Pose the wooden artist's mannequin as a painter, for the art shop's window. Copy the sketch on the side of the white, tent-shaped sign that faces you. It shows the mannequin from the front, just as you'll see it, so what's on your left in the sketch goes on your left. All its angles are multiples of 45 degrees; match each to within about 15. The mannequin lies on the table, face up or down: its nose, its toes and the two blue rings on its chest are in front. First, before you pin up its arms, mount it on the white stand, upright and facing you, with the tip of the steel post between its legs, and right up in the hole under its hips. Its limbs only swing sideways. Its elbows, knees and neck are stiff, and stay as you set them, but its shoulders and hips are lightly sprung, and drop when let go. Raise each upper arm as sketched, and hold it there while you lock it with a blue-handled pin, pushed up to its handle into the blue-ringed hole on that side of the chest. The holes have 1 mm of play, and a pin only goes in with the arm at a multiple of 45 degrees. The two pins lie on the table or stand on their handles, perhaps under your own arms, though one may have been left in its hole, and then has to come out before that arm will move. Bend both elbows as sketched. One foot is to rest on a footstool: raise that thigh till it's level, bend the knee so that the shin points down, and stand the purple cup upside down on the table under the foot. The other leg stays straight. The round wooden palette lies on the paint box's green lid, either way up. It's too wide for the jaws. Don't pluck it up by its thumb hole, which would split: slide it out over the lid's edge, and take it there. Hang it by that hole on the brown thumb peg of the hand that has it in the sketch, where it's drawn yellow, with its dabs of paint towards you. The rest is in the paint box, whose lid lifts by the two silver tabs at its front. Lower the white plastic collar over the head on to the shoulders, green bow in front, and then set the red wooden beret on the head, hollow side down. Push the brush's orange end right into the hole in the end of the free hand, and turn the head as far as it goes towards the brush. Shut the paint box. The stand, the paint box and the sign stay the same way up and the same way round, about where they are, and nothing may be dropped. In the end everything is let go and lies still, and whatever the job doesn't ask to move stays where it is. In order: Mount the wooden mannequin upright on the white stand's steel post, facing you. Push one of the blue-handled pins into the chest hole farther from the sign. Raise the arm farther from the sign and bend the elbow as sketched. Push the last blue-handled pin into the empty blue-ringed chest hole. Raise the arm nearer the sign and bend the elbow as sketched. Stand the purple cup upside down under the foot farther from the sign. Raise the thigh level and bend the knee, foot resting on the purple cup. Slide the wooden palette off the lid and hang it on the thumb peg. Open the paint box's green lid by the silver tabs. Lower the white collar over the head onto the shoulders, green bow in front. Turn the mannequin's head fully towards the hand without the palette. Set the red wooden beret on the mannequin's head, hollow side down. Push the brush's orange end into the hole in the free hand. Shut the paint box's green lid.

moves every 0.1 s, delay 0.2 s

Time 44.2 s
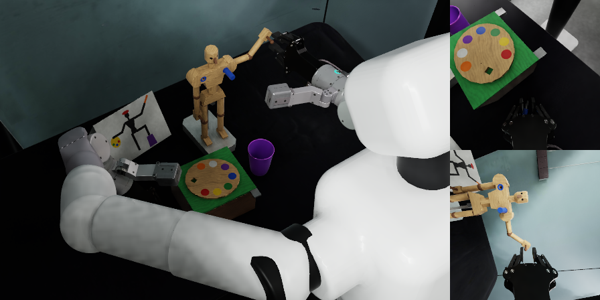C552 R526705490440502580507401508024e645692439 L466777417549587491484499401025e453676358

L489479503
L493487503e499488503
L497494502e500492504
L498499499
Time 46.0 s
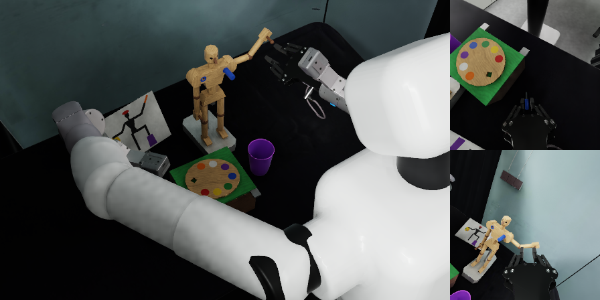C552 R525705481428503569557447563024e653703427 L461770418545587478458499409019e459673370

R499501487479496522500
R498501487480496522500
R498501488480496522500e500516480
R498502488479496522500e499517479
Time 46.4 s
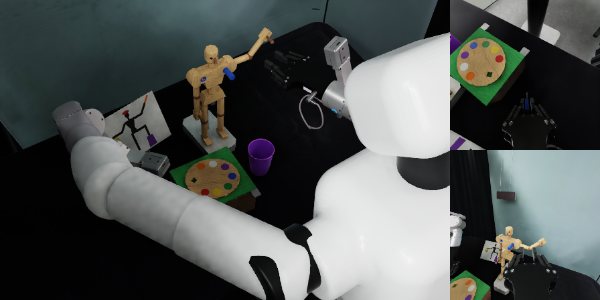C552 R524705475423498564564489576024e654707421 L461770418545587478458499409019e459673370

R499501489479496523500
R499501488479496523500
R499501489479496522500
R499501488480496522500
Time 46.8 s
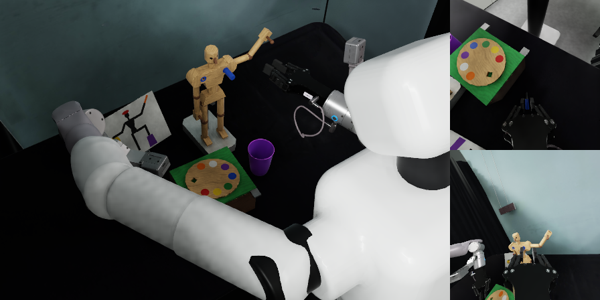C552 R523705471421491561555533577024e654713413 L461770418545587478458499409019e459673370

R499500489480496523500
R499501488479496523500
R500501489480496523500
R499501489480496522500
